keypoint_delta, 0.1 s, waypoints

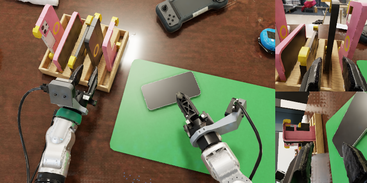R 106 616 181, -37 32 87, 30 93 -22, 43. L -121 626 264, 30 2 95, 95 -1 -30, 33. Camera 705, 0 95 32, 100 0 0

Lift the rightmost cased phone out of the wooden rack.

R506487498479480491487489504 L497500501505497498496499501
